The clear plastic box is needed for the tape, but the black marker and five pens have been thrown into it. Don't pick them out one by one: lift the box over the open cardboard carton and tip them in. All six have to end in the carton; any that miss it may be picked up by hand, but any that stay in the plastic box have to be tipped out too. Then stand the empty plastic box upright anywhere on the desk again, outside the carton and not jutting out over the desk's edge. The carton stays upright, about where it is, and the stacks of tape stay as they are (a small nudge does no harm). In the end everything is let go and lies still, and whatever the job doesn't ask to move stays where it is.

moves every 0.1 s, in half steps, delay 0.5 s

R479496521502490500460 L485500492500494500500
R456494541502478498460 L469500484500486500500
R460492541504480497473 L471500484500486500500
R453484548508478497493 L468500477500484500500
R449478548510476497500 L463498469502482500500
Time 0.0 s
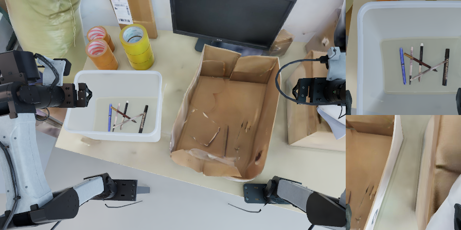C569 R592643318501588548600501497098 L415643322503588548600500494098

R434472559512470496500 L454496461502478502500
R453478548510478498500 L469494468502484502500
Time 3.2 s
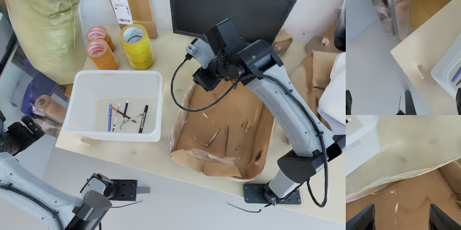C569 R511648337461584537564496576053 L379643287464585538575502566098

R416498482511480506500 L507508469499486496500
R431494486509484507500 L511506476499490496500
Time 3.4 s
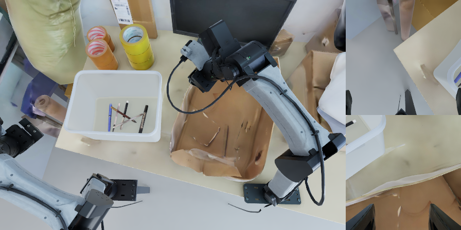C569 R503649334458583536559495581053 L378644283461585535569502572098

R431498486509484505500 L512506484499494496500
R429500485509484505500 L515506492
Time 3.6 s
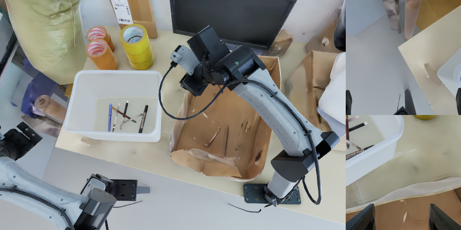C569 R500650333457584534556495582053 L378644282461585534568502573098

R415502476509480507500 L515506492
R432498480509484505500 L513506492
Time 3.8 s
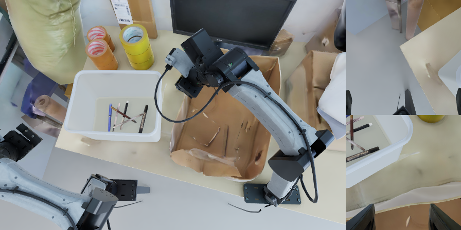C569 R495651331455583533552495585053 L377644280459585533565502576098

R432498478509484507500 L513504492
R432496476509482507500 L513504492
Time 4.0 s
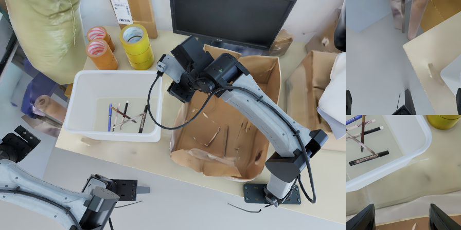C569 R490652329453583531549495587053 L377644279459585532564502577098

R420500468509480507500 L513504492
R434500476509484507500 L513504492
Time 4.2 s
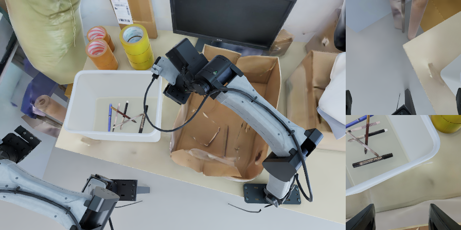C569 R485653326452583529545494589053 L377644279459585532564502577098

R433504472507484507500 L513504492
R432502468507484507500 L511504494
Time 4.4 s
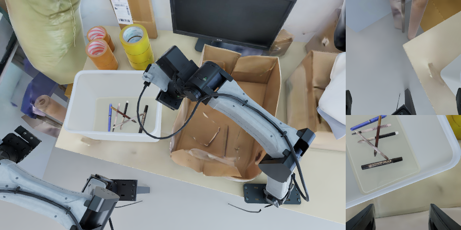C569 R480654323450582527541494591053 L377644279459585532564502577098

R423508459507482507500 L510504497
R437508469507484505500 L506504499
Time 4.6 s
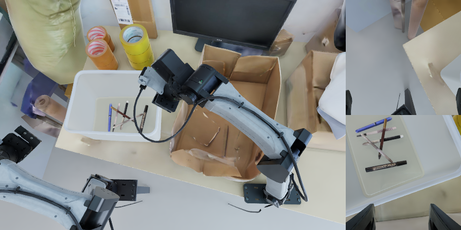C569 R474655320448582525535494593053 L377644279459585532564502577098

R438506465507484505500
R440500467507484507500
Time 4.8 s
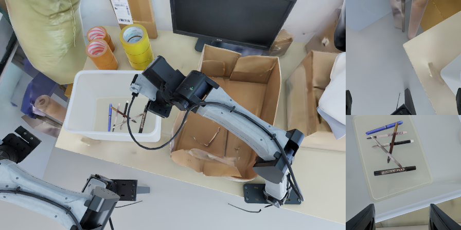C569 R470656317447581524532493595053 L378645278459586532563502577098

R436500463507484509500
R438500465507486509500
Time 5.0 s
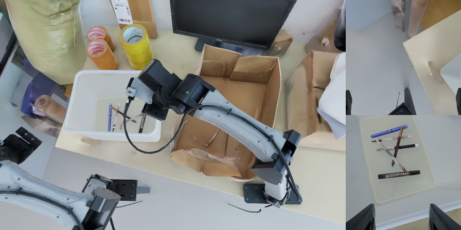C569 R465658313446581521527493596053 L379645278459586531563502577098

R447500468507486507500
R454498477507490507500
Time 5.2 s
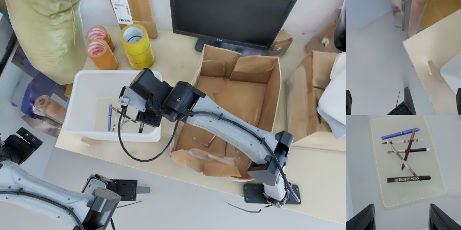C569 R463659310445581519524493597053 L379645278460586531563502577098

R461496484507492507500
R463494485507492507500
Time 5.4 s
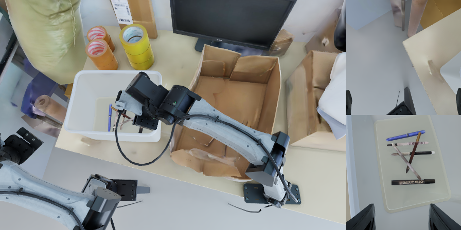C569 R459660307444581518521492598053 L379645278460586531563502577098

R466494489505494507500
R468496491505494505500
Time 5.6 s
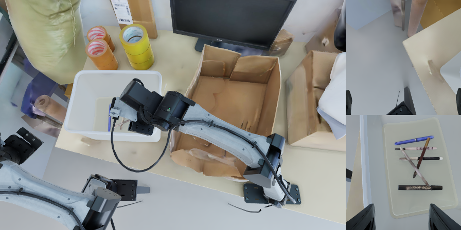C569 R456661303443580516517492598053 L379645278460586531563502577098

R471496492505494505500
R470494490505494505500
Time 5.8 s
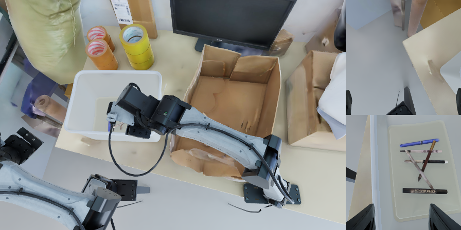C569 R454662301442580515515492599053 L379645277460586531563501577098

R470494488505494507500
R472492492505496507500
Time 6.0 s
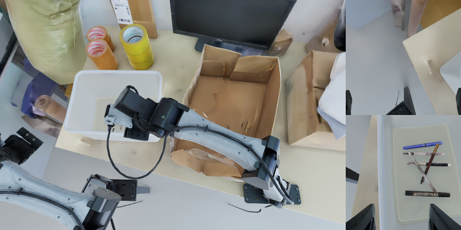C569 R453662299442580515513492599053 L379645277460586531563501578098

R477494497505496505500
R482496501505498505500
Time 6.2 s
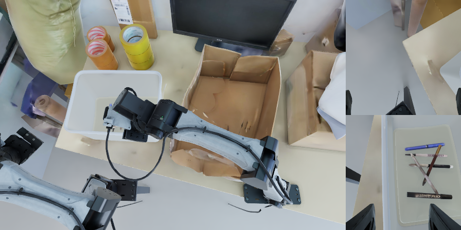C569 R452662299442580514512492599053 L379645277460586531563501578098

R484496502
R484496504
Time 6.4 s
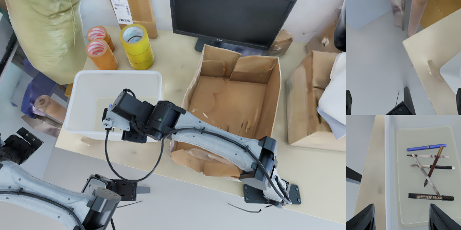C569 R451663298441580514511491599053 L379645277460586531563501578098

R486498502
R486498502
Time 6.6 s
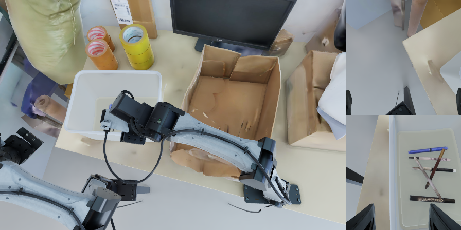C569 R450662297441579513511491599053 L379645277460586531563501578098

R486498502
R488498502
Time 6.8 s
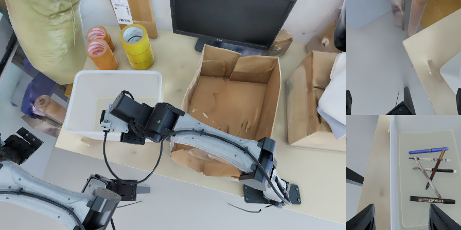C569 R450662297440579514511491599053 L379645277460586531563501578098

R486498502
R486498502
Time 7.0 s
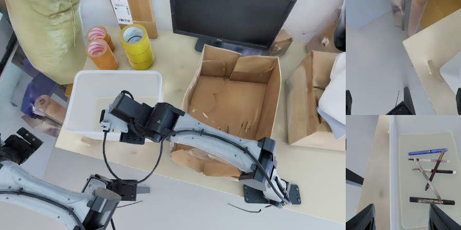C569 R450662297440579514511491599053 L379645277460586531563501578098

R486498502
R488498502
R488498502
R488498502
R488500502
R488500502
R490500502
R490500502
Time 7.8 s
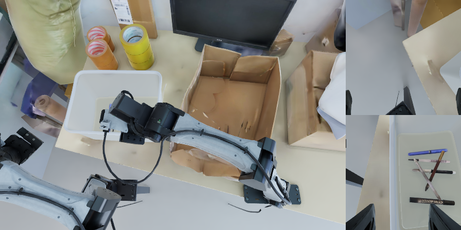C569 R449662297440578514511491599053 L379645278460586531563501578098

R490500502
R490500502
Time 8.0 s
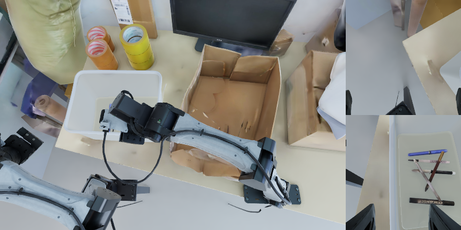C569 R449662297439578514511490599053 L379645278460586531563501578098

R490500502
R490500502
R490500502
R490500502
R476524500
R465544497502500502500
R461558496
R467564495500502498500
R474558500
R482546503
R486538504
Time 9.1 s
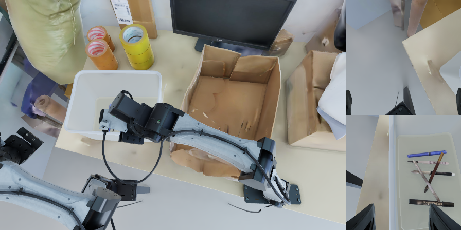C569 R447662297438577515510490599053 L379645278460586531563501578098

R488534504
R488532502
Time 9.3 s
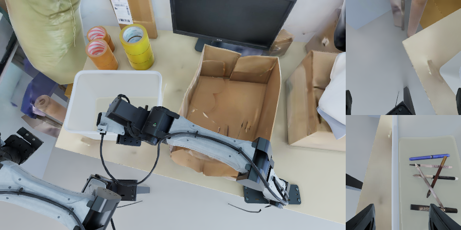C569 R444668296439578514509489599053 L379645278460586531563501578098

R490534500
R492538499498504498500
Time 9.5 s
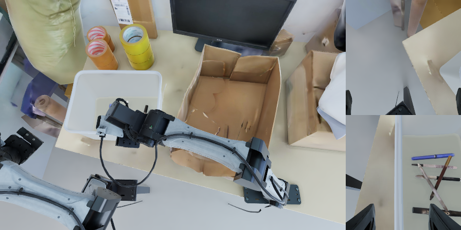C569 R443670296439578514509489599053 L379645278460586531563501578098

R492538499497504496500
R494532499496504499500
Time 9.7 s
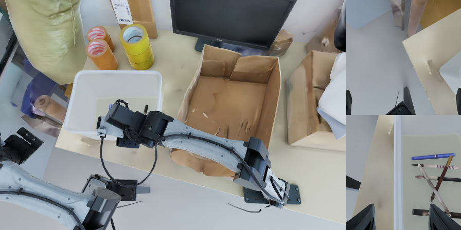C569 R443672297438577515509488599053 L379645278460586531563501578098

R496526499496504499500
R498520498496504499500
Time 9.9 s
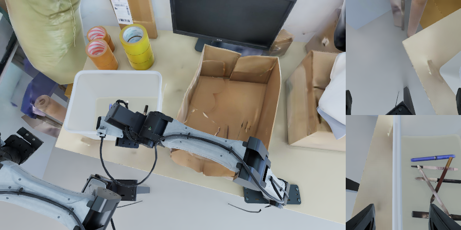C569 R442673297438577515509488599053 L379645278460586531563501578098

R498518498
R500518498496504499500
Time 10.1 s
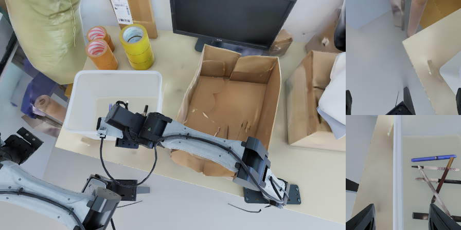C569 R442674297438577515509488599053 L379645278460586531563501578098

R500518498
R500518498496504499500
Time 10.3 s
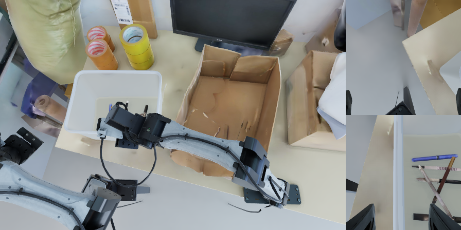C569 R441675297438577515509488599053 L379645278460586531563501578098

R500518498495504497500
R500518498495504497500
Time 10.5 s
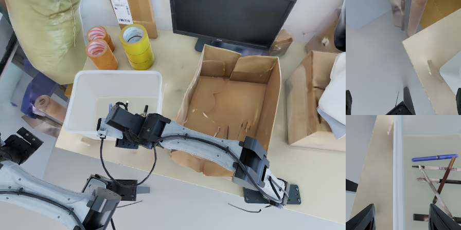C569 R441675297438577515510488599053 L379645278460586531563501578098

R500518498495504497500
R502516498
R502514498
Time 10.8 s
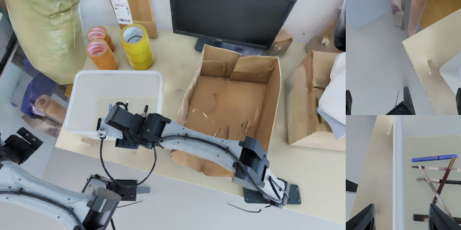C569 R441675297438577515510488599053 L379645278460586531563501578098

R502514498
R502512498
R502512498
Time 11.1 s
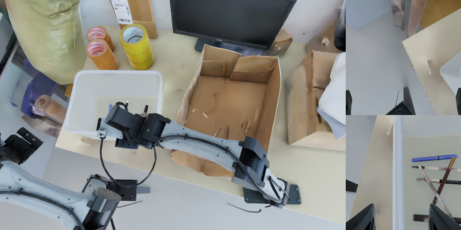C569 R441676297438577515510488599053 L379645278460586531563501578098

R502512498
R502512498
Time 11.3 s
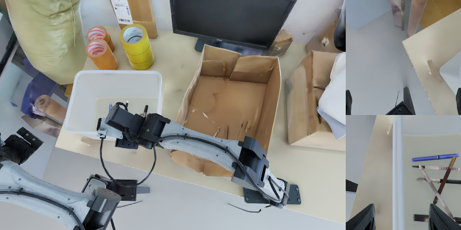C569 R441676297438577515510489599053 L379645278460586531563501578098

R502512498
R502512498
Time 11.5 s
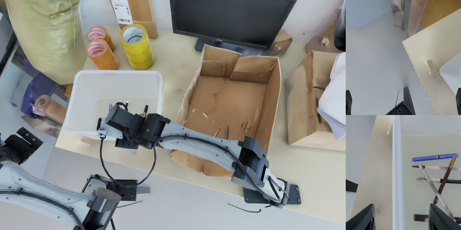C569 R441676297438577515511489599053 L379645278460586531563501578098

R502510498
R502508500
R502506500
R502506500
R502504500
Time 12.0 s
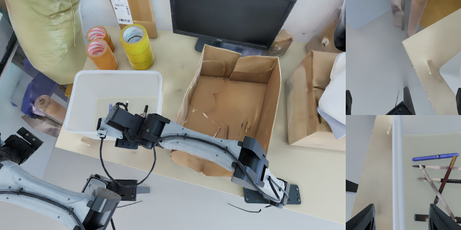C569 R441676297439578515511489599053 L379645278460586531563501578098

R502504500
R502504500500500500460
